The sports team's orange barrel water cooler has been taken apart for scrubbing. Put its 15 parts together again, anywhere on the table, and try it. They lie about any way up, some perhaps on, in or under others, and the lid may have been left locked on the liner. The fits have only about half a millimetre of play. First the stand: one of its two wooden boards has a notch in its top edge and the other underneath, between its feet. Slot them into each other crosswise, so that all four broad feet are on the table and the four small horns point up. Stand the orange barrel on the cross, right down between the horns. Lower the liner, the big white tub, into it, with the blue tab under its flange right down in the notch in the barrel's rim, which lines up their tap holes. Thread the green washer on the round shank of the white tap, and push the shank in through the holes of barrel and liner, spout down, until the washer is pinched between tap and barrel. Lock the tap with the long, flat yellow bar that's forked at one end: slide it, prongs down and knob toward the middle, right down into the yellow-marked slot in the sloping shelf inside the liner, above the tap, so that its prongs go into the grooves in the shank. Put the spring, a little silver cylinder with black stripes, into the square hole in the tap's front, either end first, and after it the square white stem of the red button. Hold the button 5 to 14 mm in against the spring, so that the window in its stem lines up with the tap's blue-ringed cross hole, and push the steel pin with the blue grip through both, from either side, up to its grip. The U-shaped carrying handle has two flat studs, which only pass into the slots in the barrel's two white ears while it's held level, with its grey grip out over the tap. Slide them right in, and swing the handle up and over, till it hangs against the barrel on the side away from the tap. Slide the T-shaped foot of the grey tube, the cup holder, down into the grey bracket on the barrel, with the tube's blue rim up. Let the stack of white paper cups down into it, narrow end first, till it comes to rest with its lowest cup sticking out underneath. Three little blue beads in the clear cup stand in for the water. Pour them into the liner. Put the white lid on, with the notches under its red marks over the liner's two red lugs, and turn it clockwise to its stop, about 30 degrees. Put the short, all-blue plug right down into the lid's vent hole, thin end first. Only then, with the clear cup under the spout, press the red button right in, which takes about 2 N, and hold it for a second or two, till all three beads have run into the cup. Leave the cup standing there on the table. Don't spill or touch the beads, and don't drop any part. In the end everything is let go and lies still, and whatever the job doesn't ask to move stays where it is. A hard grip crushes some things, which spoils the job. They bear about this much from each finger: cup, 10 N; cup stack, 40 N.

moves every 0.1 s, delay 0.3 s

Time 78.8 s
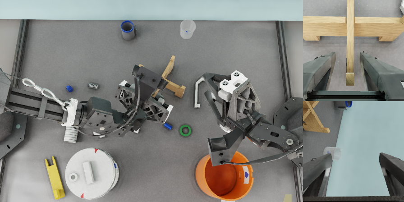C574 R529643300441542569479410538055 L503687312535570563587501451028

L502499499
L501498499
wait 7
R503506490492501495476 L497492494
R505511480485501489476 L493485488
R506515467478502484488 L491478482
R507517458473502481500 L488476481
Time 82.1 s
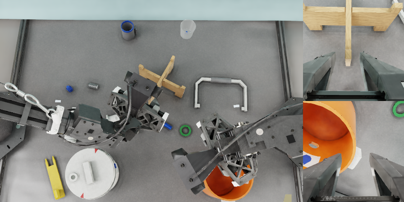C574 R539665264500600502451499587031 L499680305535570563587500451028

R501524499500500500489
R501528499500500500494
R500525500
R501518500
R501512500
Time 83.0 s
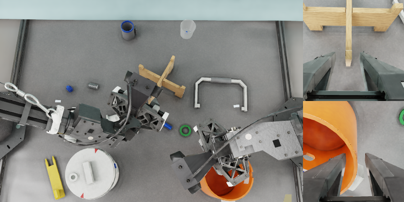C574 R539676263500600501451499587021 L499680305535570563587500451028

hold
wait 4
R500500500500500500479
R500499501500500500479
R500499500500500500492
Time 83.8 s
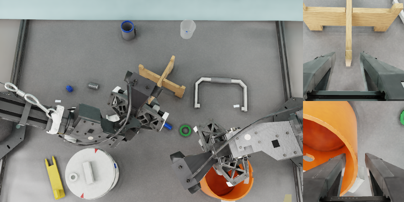C574 R539677263500600501451499587015 L499680305535570563587500451028

hold
hold
hold
hold
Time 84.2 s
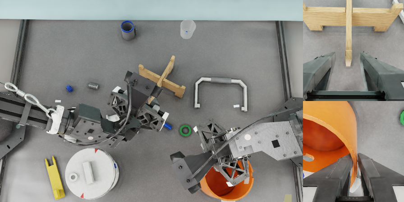C574 R539677263500600502451499587004 L499680305535570563587500451028

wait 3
R499485504500504500498 L494484498
R498470508500508500498 L489467498
R491457524499523501498 L473465496
R484452539499535502498 L459473493
R480455552499542503498 L455504490
R480458556500543503498 L456529490
R480462559500542503498 L461535493
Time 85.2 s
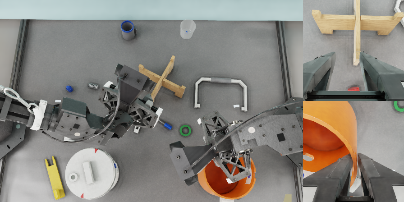C574 R538667270503600502472499596004 L491669305535569563587500452028

R479467561500541502498 L466528493
R479473564500540502498 L480515496
R479477565501540501498 L491508497
R479481566501540502498 L498505498
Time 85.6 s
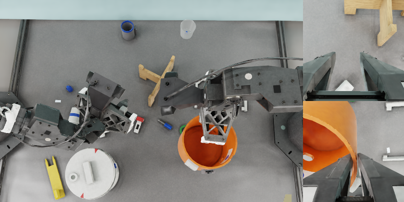C574 R532654290503600501525499597004 L477678302535570563588499452028

R479484565501539502498 L499504498
R479489563501536502498 L500503498
R481493561501534502498 L500503498
R487506540501522502498 L499503498
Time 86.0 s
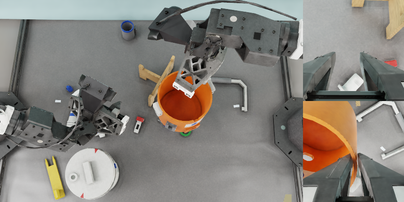C574 R524649315503600500572498569004 L475679302535570562587500451028

R493517522501511502498 L499504499
R495512508501503502498 L499503500
R497505503 L499503500
R499499502
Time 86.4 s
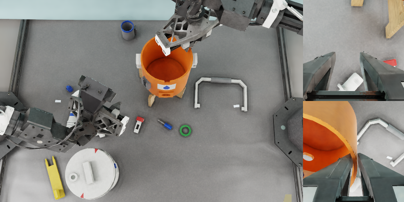C574 R521652328503600500587498549004 L475679302536570562587499451028

R500498502
R500498502
R500497502
R500498502
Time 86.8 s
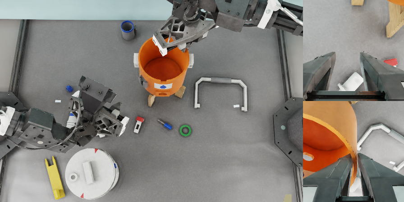C574 R520654328502600500587498549004 L475680302535570563587500451028

R500498502
R501498502
R500498501
R500498500
R500498500
R500498500
hold
R500498500
R500498499
hold
R500501500
R500504500499499501498
R501504500
R502503500
hold
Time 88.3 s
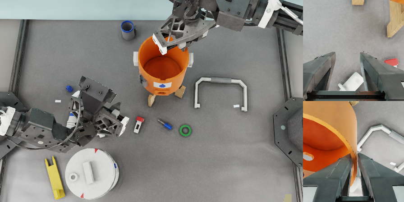C574 R520654329501600500587499549004 L475680302535570563587500451028

hold
hold
hold
hold
hold
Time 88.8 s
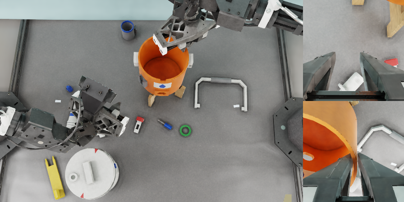C574 R520654329501600499587499549004 L475680302535570563587500451028

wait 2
R499501500
R499502500
R500505500
R500508500
R499508500
R499508500
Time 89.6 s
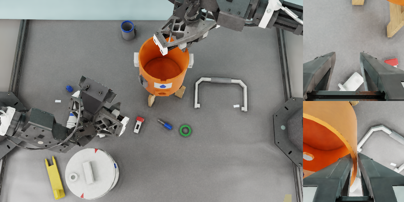C574 R520655328501600499587499549004 L475680302535570563587500451028

R500510500
R500510500
R500508500
R500505501
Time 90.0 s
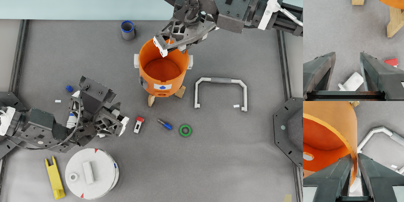C574 R520657328501600499587500549004 L475680302535570563587500451028

R500504501
R500504500
R499504500
R500504501
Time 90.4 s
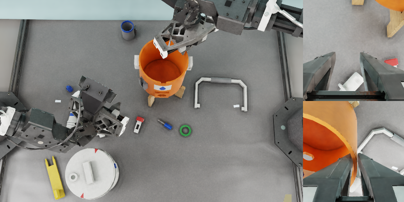C574 R520658328500600500587500549004 L475680302535570563587500451028

R499503500
R499503500
R500504501
R500502501
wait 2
R500501500500500500522
R499501500500500500522
R500501500500500500515
hold
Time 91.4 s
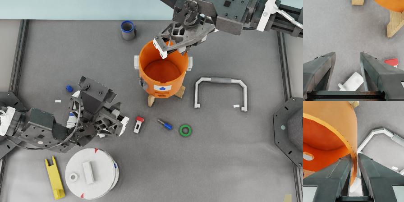C574 R520659328501600499587500549009 L475680302535570563587500451028

hold
hold
hold
hold
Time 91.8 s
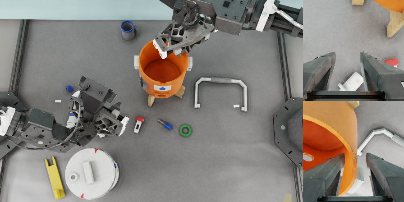C574 R520659328501600499587500549024 L475680302535570563587500451028

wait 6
R500488500 L497493488494495501514
R500479500 L494486476488490502514
R499468501 L495477465484487501508
R498464501 L495473462483485500500
R498474501 L494473462482484501500
R498485500 L493473462482485501500
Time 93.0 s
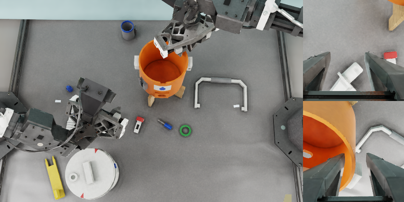C574 R521655328503600498587499549024 L472677296527577558592498460042

R498491500 L493473462482485501500
R498492500 L493472461482485501500
R498493500 L494472461482484500500
R497493501 L494472461481484500500
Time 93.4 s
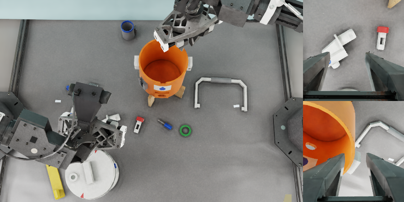C574 R521651328503600498587499549024 L469669283514588545598495479042

R498494500 L494472461481485500500
R498497499 L493471461481485500500
R499498499 L493471460481485500500
L493471460481485500500
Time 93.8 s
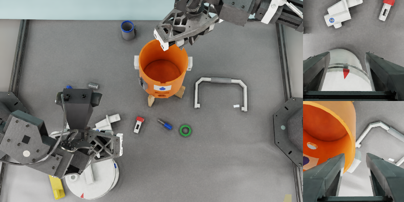C574 R520649329501600499587499549024 L466661269504597525600496503042

L495481466484487500500
L496490472487490500500
L498495482492495500500
L501494490495498499500
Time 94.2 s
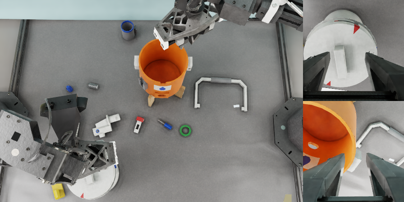C574 R520649329501600499587500549024 L463655257499600506598500521042

L502494495497499498500
L502495496
L502495497
L502495498
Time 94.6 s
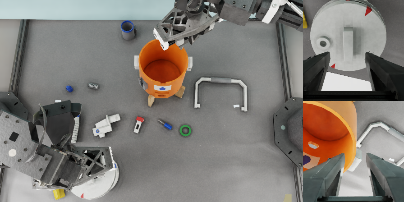C574 R520649329501600499587500549024 L463655254498600502597502524042

L501495498
L501497498
L501497499
L500498499
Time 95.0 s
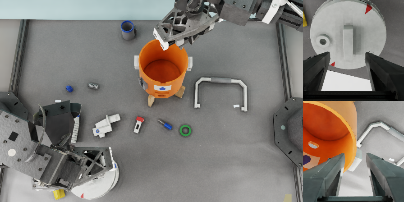C574 R520649329501600499587500549024 L463654254499600501597501525042

hold
hold
hold
hold
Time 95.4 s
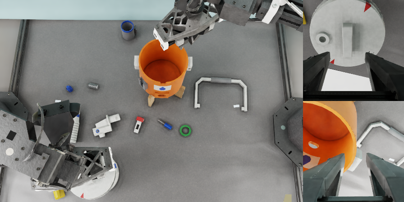C574 R520649328501600499587500549024 L463653253499600500597501525042

hold
L500512500500501500490
L500524500501501500490
L498530500501501501494
L497531501
L497526502
L497521502
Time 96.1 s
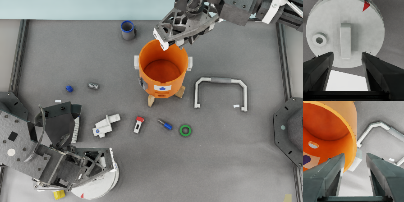C574 R520649328501600499587500549024 L464658253502600500597499524033

L497515502
L497512502
L497510502
L496510502
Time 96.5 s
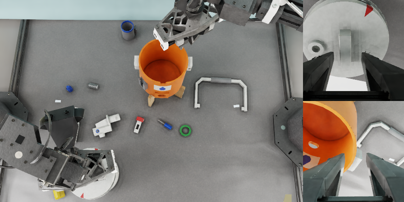C574 R520649328501600499587500549024 L464662253502600499597498524033

L497509502501500503500
L497509502
L498506502
L498504502
L499502501
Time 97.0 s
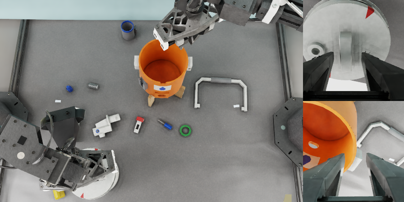C574 R520649328501600499587500549024 L463664253500600500597500524033

hold
hold
hold
hold
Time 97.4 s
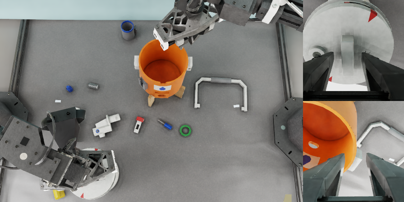C574 R520649328501600499587500549024 L463665253499600501597501524033

L500500500500500500468
L500500501500500500468
L500500500500500500482
L500500500500500500488
L500500500500500500488
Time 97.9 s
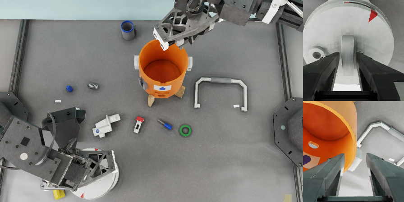C574 R520649328501600499587500549024 L463665253499600500597501524014

L500500500500501500488
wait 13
L503490500500501500490
L506478500500503499490
L518479500500510499490
L529484500500515499490
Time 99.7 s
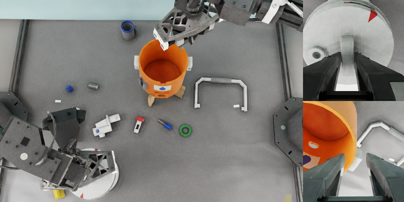C574 R520649328501600499587500549024 L463664253499600501597501523014

L535490501500518499490
L537491502500518499490
L538491502499518499490
L537491502499519499490
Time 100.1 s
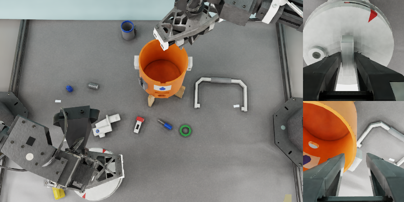C574 R520649328501600499587500549024 L471659253498600501600502502014

L535494501499517498490
L532498501499515498490
L521507501500509498490
L511514501500503498490
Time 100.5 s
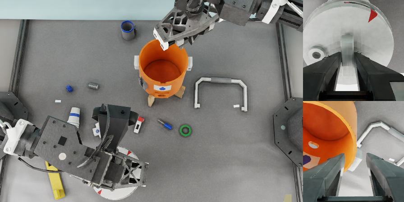C574 R520649328501600499587500549024 L482659253498600501598502480014

L505509499
L502504500
hold
L501498501
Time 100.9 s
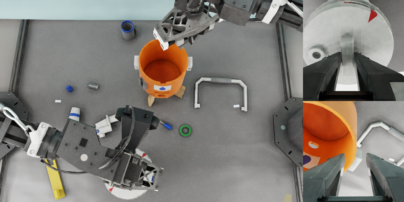C574 R520649328501600499587500549024 L487663253499600501596501473014

L501497501
L501498501
L501498500
hold
L500498500
hold
L500498500
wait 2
L501498500
L500501500
L500504500501499500490
L500504501
L500503500
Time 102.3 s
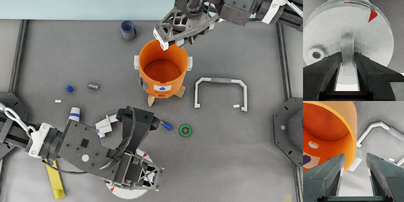C574 R520649328501600499587500549024 L487663253500600501596501473014

L499503499
L499503499
L499503500
L499504500
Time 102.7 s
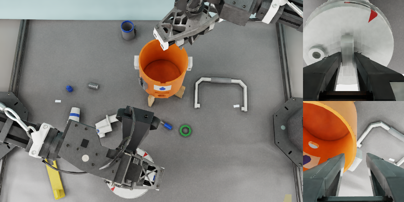C574 R520649328501600499587500549024 L487664254500600502596501473014

L499503500
L500502500
L500502500
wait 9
L500500500500500500522
L501500500500500500522
L500500500500500500516
hold
hold
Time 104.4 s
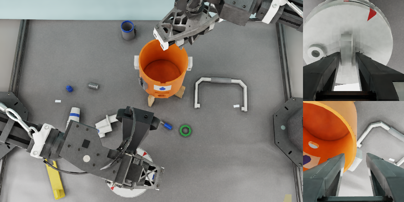C574 R520649328501600499587500549024 L487664254499600502596501473031

hold
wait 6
R500500501500500500518 L500487500
R500500500500500500518 L500475499
R500500500500500500510 L495463506505502494500
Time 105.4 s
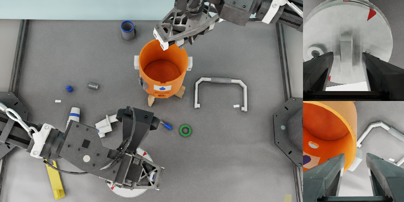C574 R520649328501600499587500549024 L487664254499600502596501473034

L490455513510503489500
R495494489495506500500 L480449524518506479500
R489490478491513499500 L470450534524508473500
R481490461488516498500 L468451539527509469500
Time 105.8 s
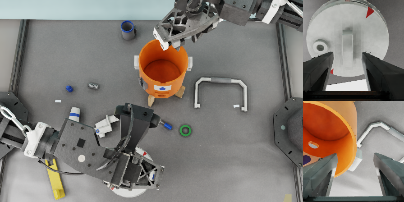C574 R520649328501600499587500549042 L487654256505600508596498472034

R475493448487515497500 L468453541529509468500
R471496439487513498500 L469454542530509469500
R470500437488513498500 L469455541531509469500
R470503437489512498500 L471457540530509471500
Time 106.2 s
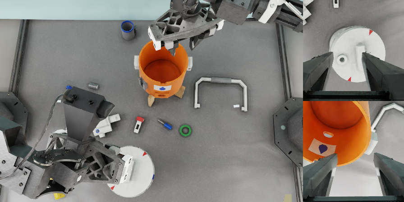C574 R514644315501599485596504529042 L474635270544581538587472458034

R470505438489512498500 L472459537529508472500
R470506438489512498500 L477468531525507477500
R470508438489512499500 L482474525522506481500
R471511438489513499500 L491487514514503490500
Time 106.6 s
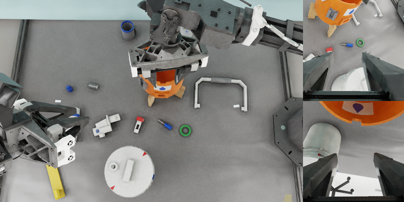C574 R506644296500597474599504514042 L465620282570549552571460442034

R471513438488514498500 L497497505508501497500
R473515444488515498500 L501503500505501500500
R476517450487516498500 L502504498504501501500
R482521462489513499500 L502504498503501501500
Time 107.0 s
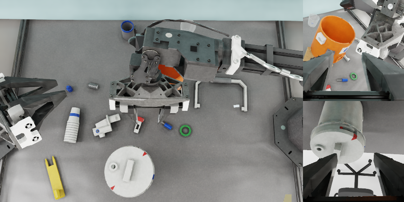C574 R496648275495593463600503495042 L460612289579527555562458433034

R489527472492510498500 L502505498503500502500
R495521484495505498500 L502504498
R499514493497502498500 L502503499
R502508497 L501502499
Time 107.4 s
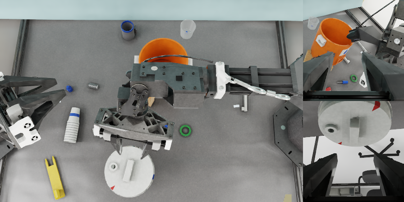C574 R488653261488587453598501479042 L460613289579526556561459432034

R502507499
R502506498
R502505498
R501505500
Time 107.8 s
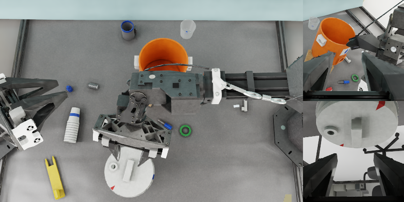C574 R488655259488586451597501477042 L460613288579526556562461432034

R501503499
R501502499
hold
hold
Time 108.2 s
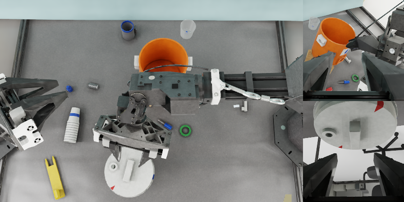C574 R488656259489586451597499477042 L460613289579526556562461432034

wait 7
R498510496500500500491
R496521491500500499491
R496525488500499499494
R497522486
R498515489
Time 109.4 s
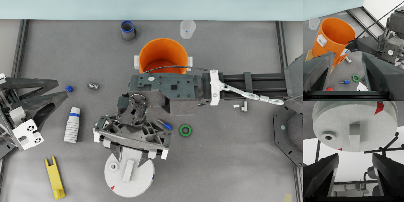C574 R487661258489586451597499476034 L460613289579526556562461432034

R499511492
R499506496
R500503497
R501501497
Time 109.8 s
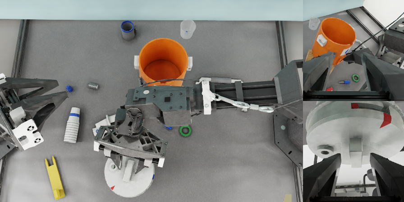C574 R487666255490586451597498477033 L460613289579526556562461432034

hold
hold
hold
hold
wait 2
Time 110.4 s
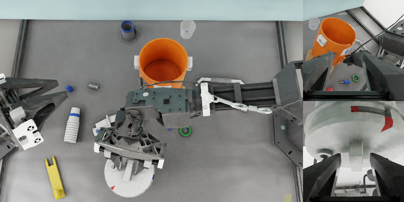C574 R487666254490586451597498477033 L460613289579526556562461432034

hold
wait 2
R500500501500500500468
R499500501500500500468
R500499500500500500482
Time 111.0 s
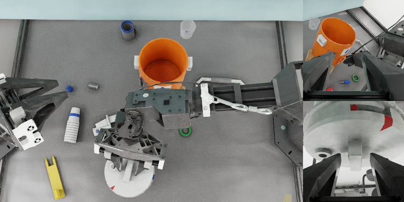C574 R487666254490586451597498477026 L460613289579526556562461432034

R500500500500500500488
R500500500500500500488
R499499501500500500488
hold
